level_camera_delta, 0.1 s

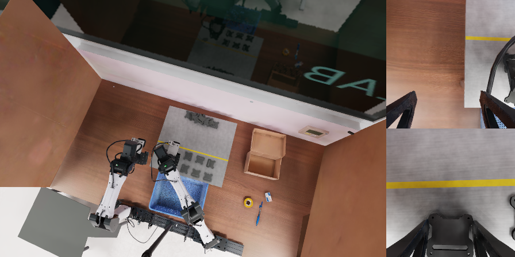R -135 1331 220, 8 89 45, 95 6 -29, 49. L -298 1237 211, 15 90 41, 97 -4 -25, 70. Camera 1475, -1 96 27, 100 1 0

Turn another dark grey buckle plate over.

R516496506507499489456 L490508503498502505501
